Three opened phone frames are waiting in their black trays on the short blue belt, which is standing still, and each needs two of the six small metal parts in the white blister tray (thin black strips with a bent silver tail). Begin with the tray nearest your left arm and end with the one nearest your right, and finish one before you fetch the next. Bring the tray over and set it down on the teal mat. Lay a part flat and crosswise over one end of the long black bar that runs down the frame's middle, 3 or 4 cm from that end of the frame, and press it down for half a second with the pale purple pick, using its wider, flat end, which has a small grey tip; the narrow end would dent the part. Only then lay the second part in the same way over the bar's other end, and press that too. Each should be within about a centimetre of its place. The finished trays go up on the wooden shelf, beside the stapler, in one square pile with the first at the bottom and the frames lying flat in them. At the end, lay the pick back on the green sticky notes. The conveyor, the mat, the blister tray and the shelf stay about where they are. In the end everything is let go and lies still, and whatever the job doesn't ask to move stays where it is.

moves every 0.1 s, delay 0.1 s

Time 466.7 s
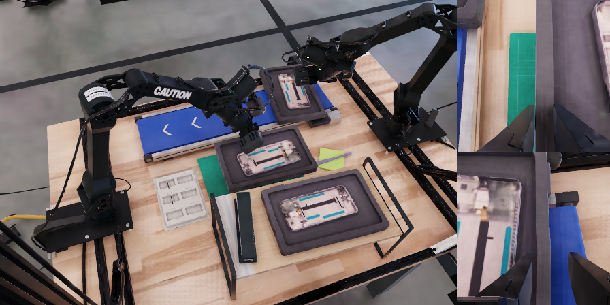C553 R571699477489581557598499520022 L523696416555582516528501404011

L522451496
L518453494500501500490
L513457493
L508464492
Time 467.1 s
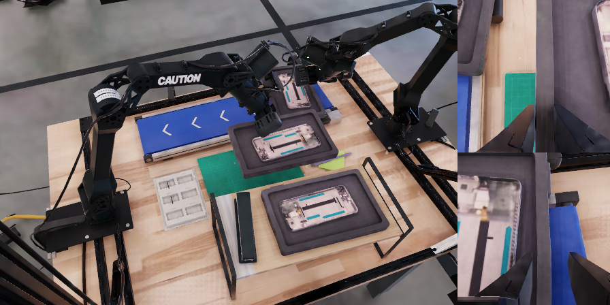C553 R571699477489581557598499520022 L532677414555582516526501404011

L505472493
L503483496
L502493499
hold
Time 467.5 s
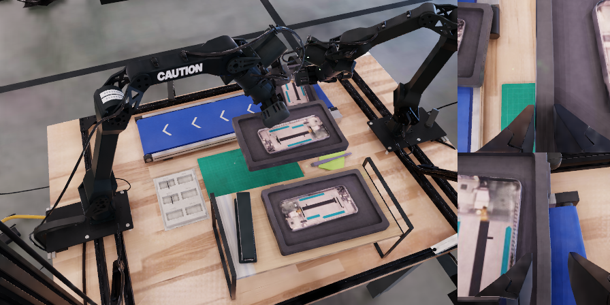C553 R571699477489581557598499520022 L534667412555582516526501403011

hold
hold
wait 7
L505500491
L519502467499501500490
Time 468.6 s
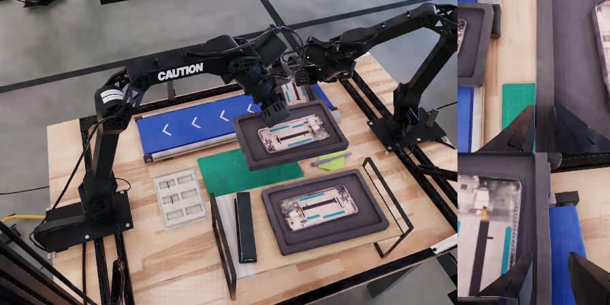C553 R571699477489581557598499520022 L534667412555582516527501404011

L533503436
L539503414499502500490
L534503406
L524503416499501499490
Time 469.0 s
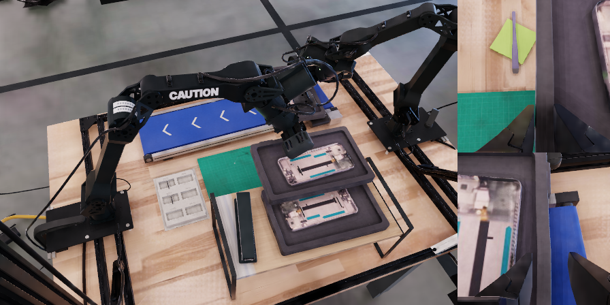C553 R571699477489581557598499520022 L547669385555583514524500403011

L513501444
L505500477
L501499496
hold
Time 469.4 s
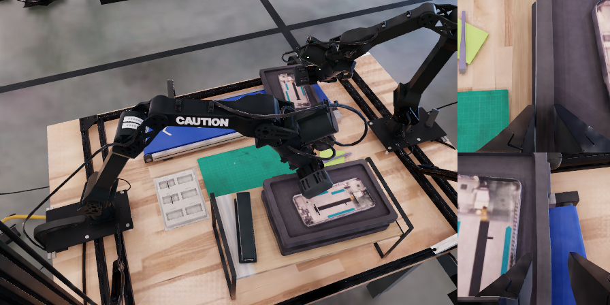C553 R571699477489581557598499520022 L551669366555582513524500403011

hold
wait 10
L500504500
L500508500
L499511501
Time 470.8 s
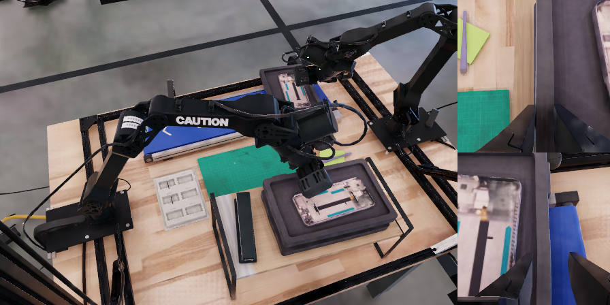C553 R571699477489581557598499520022 L551670366555582514524500403011

L500510500
L500508500
L499506500
L499504500
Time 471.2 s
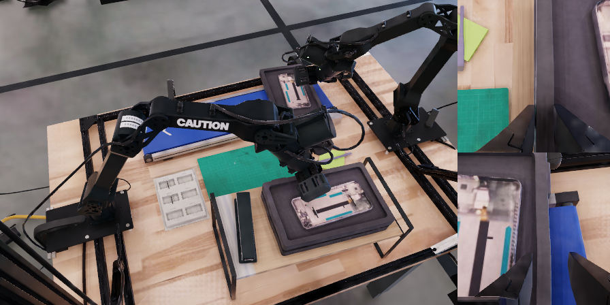C553 R571699477489581557598499520022 L551674366555582514524500403011

L500504500
hold
hold
L500499501501500500514
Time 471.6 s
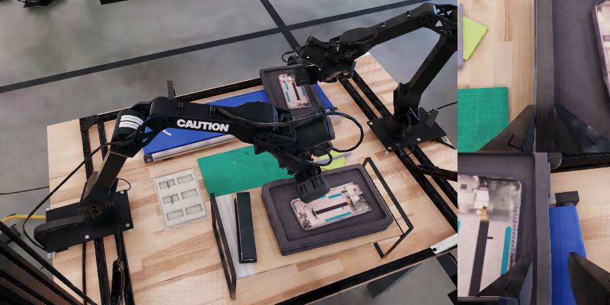C553 R571699477489581557598499520022 L551675366555582514524500403011

L500499501501500500513
L500499501500499500511
hold
L500497499
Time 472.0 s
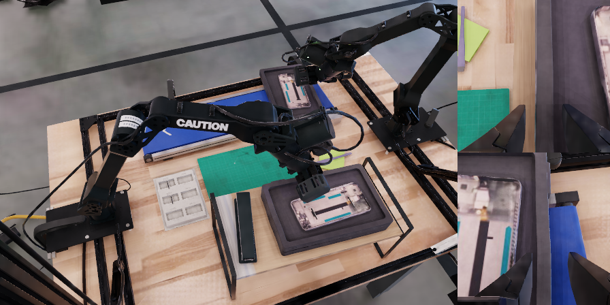C553 R571699477489581557598499520022 L551674366555582514524500403022

L500493500
L499489500
L500487500
L500486500
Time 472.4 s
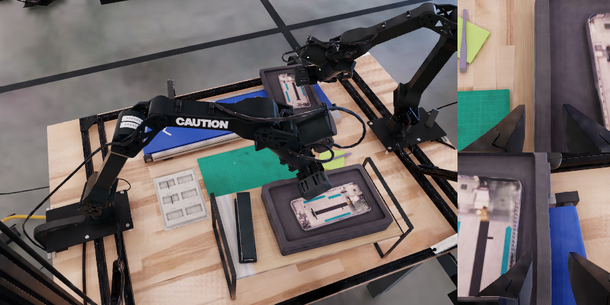C553 R571699477489581557598499520022 L551671366555582514525500403022

L500486500
L500486500
L500490500
L499496500
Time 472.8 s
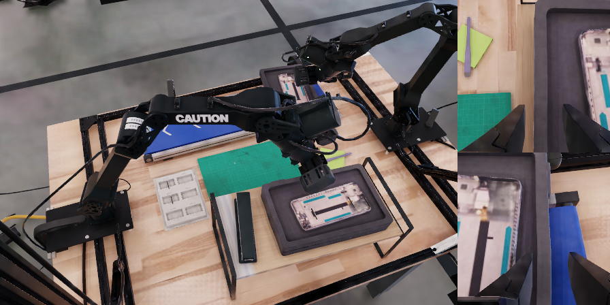C553 R571699477489581557598499520022 L552665366556582514524500403022

hold
hold
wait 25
L499501500
L495504503498497501500
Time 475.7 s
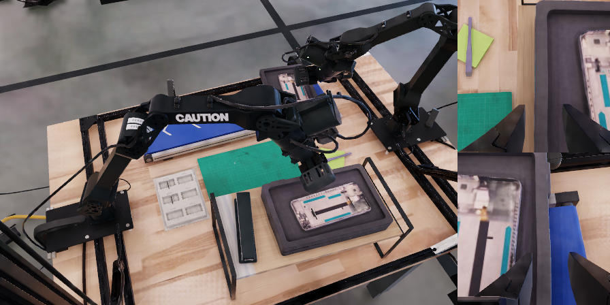C553 R571699477489581557598499520022 L551664366555582514525500403022

L489507506496494502500
L484510509494491502500
L478515512492488504500
L473517514491484504500
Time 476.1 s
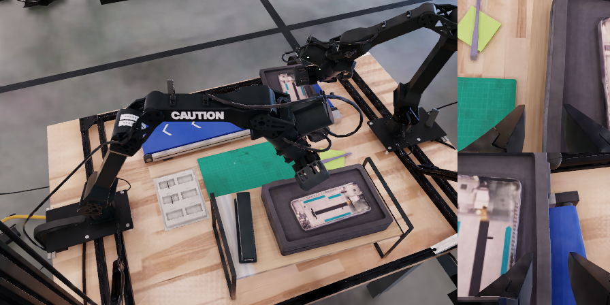C553 R571699477489581557598499520022 L546668369551585515534496406022

L467519515489482505500
L461523515488480506500
L456525515488477506500
L452528514488475506500
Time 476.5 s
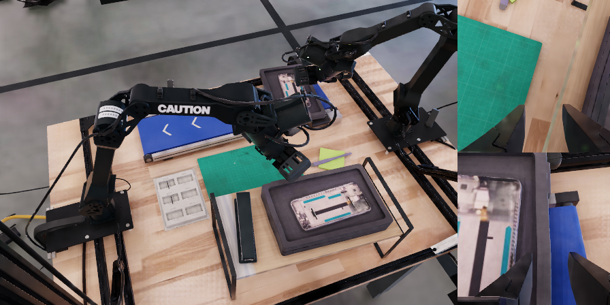C553 R571699477489581557598499520022 L532675375541590514558486420022

L448529512488474506500
L444531510488474507500
L443531508489473507500
L441532504489472507500
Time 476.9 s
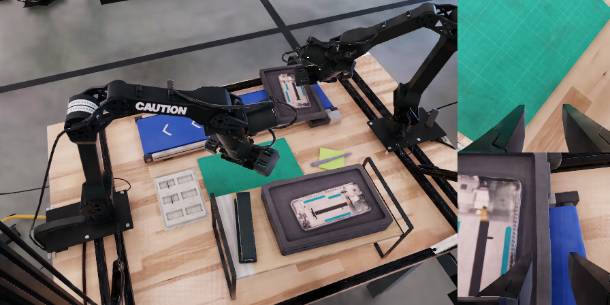C553 R571699477489581557598499520022 L511687380527595512584483449022

L441532503490472507500
L442532499490473507500
L443530497491474507500
L446528495493475506500
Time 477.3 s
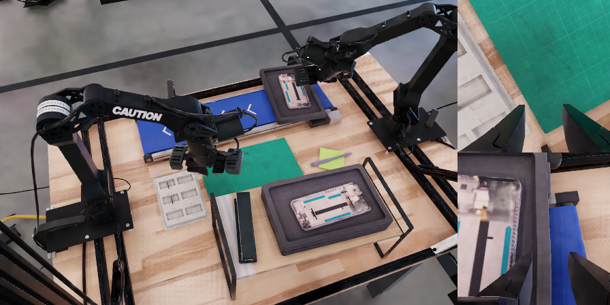C553 R571699477489581557598499520022 L487699380513599507598488487022

L450527493494477506500
L456524493495479505500
L463520492495482505500
L471516493496486504500
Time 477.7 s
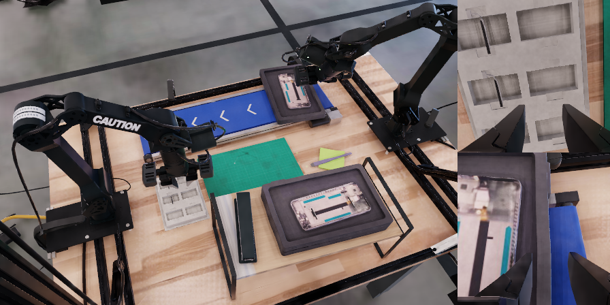C553 R571699477489581557598499520022 L467708378503600503598496518022

L479511495498490502500
L487507497499494501500
L495503499
hold
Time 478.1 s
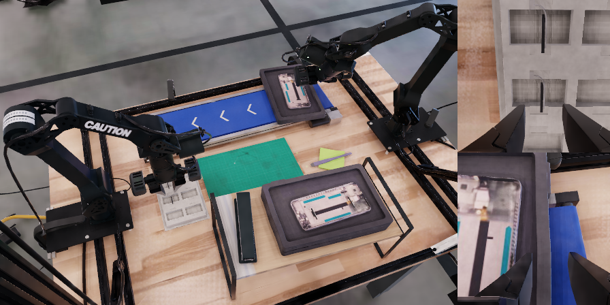C553 R571699477489581557598499520022 L460712376500600500595500531022

hold
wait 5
R499506500
R499511501
R499513502
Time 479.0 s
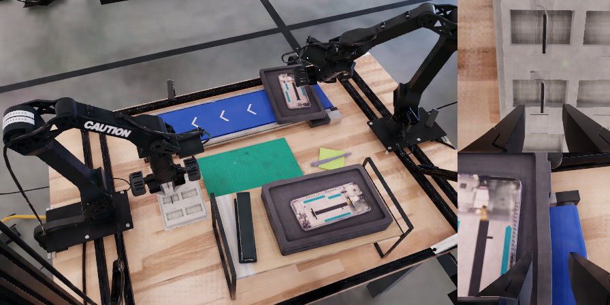C553 R570701477489581557598499520022 L460712376500600500595500531023

R499513502
R499513502
R499513502500499500500
R500510501
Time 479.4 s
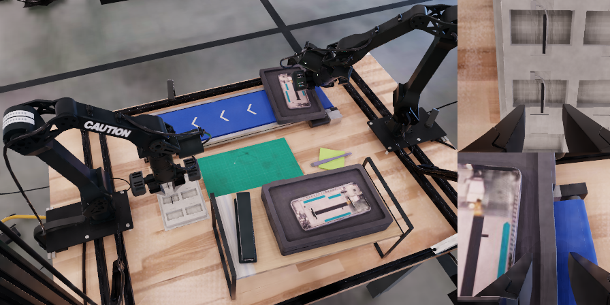C553 R570706478489581557598499521022 L460712376500600500595500531023

R500506500
R499503500
R500503500
hold
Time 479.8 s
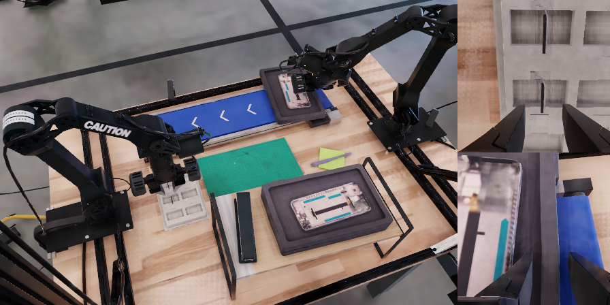C553 R570708478488581557598499521022 L460712376500600500595500531023

hold
R500501500500500500477
R500501500500500500477
R500500500500500500488
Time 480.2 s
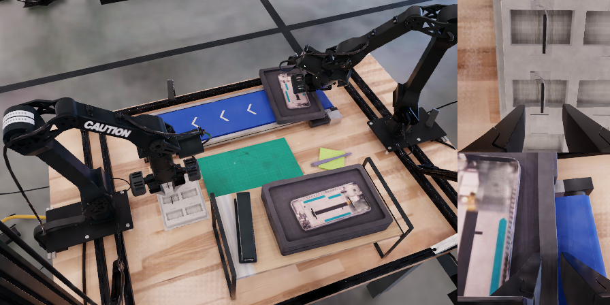C553 R570708478488581557598499521011 L460712376500600500595500531023

R501500500500500500490
R500500500500500500490
R500500500500500500490
R500496500
R500492500
R500488500
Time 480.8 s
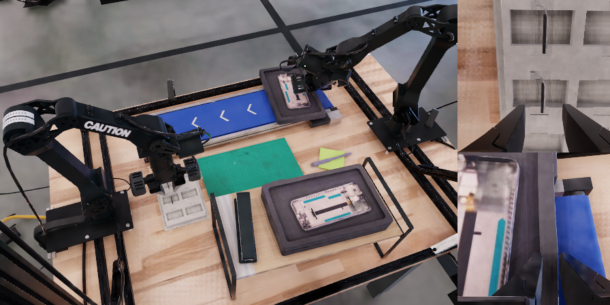C553 R570708478489581557598498521011 L460712376500600500595500531023

R499485500
R499484500
R499484501
R499483501
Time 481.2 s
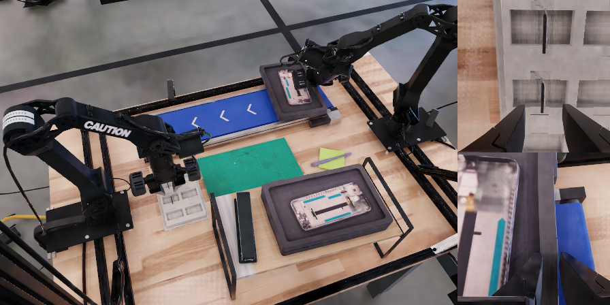C553 R570703478489581557598498522011 L460712376500600500595500531023

R499485500
R499491500
R500497501
hold
